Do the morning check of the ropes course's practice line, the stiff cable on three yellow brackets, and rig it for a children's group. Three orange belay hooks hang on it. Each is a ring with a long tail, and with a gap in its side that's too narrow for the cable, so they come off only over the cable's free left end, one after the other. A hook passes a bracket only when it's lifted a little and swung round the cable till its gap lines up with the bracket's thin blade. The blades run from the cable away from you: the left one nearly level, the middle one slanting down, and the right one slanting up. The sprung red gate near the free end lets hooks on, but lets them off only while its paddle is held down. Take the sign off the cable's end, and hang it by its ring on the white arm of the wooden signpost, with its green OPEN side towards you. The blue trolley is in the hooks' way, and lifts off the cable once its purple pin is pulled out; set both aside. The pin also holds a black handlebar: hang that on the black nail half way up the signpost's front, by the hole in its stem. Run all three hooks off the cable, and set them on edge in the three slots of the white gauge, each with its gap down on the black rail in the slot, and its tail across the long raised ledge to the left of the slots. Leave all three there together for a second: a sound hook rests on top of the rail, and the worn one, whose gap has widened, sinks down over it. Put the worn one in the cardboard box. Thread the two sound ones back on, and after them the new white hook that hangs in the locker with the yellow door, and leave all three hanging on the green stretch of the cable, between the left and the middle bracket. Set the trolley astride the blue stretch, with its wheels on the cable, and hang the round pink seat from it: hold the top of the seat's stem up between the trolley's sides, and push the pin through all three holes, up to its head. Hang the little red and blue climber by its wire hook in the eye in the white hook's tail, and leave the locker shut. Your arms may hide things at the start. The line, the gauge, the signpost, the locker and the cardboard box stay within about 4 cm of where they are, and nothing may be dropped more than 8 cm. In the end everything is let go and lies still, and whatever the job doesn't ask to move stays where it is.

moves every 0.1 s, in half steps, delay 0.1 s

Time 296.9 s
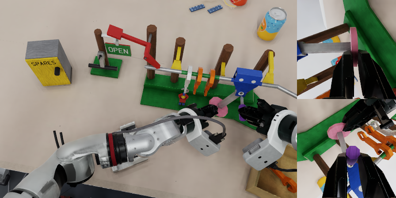C562 R548626313458572556426438526014e555581250 L542646325574544551453588492007e463624286

R500494500488502503490
R503494497495502503490 L498504498
R502496500 L498506498
R504496499 L498506498
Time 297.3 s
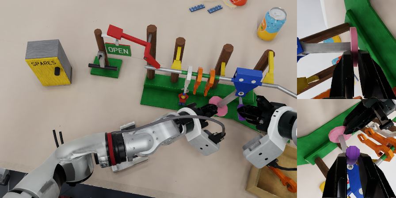C562 R548625313457574552428437529014e554581252 L542646325574544551453588492007e463624287

L500504498
hold
hold
hold
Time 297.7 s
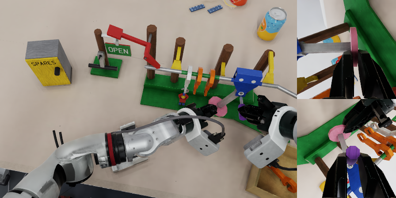C562 R548625313457574552427438529014e554581252 L542646325574544551453588492007e463624287

hold
hold
R501500504504502499490
R501502506506502499490
R501502506
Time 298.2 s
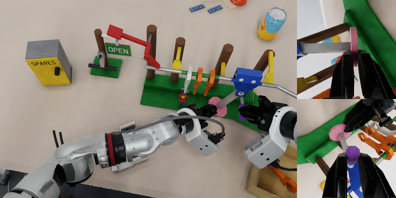C562 R549626313458574553427438529014e554581252 L541646325574544551453588492007e463624287

R497500505
R499502506
R500504510
R501504514
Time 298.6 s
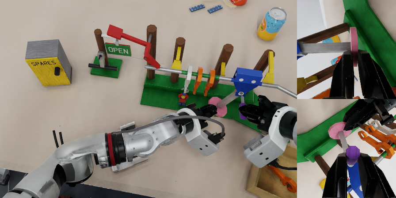C562 R549626315458573554427438528014e554581253 L541646325574544551453588492007e463624287

R501504514
R503502514
R503502514
R504502507
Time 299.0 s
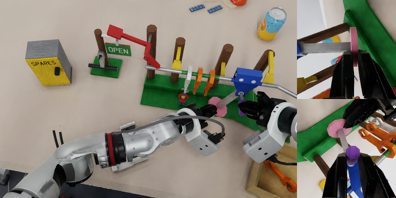C562 R549626317458573554427438528014e553582255 L541646325574544551453588492007e463624287

R503500503
hold
hold
hold
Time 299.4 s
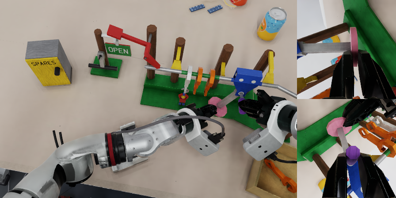C562 R549626317458573554427438528014e552582257 L541646325574544551453588492007e463624287

R502502508502500500508
R503504514
R505504511
R506504511
R503504512
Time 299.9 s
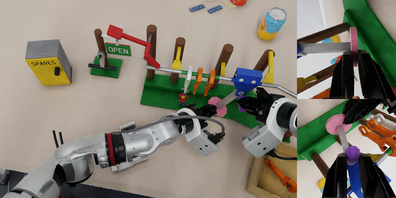C562 R549627319458572554427437527015e551583259 L541647325574545551453588492007e463624287

R505502511
R504502509
R505504511502500500500
R506504511
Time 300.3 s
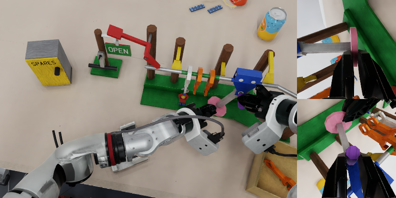C562 R549627322457572554427437527015e550585261 L541647325573545551453588492007e463624287

R508504508
R505500503
hold
hold
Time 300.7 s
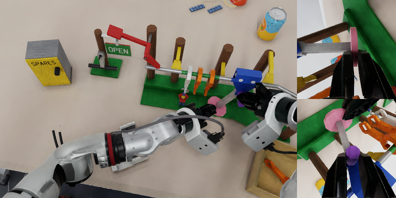C562 R549628322458572555427437526015e549585263 L541647325573545551453588492007e463624287

hold
hold
hold
hold
R502500500500500498516
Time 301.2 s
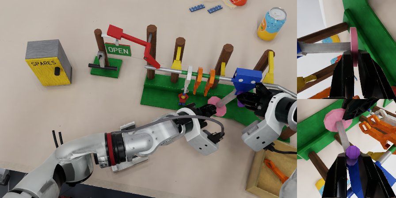C562 R549628322458572555427437526015e549585263 L541647325573544551453588492007e463624287

R502500500500500498515
R511482483500500500510
R519464467
R525458445
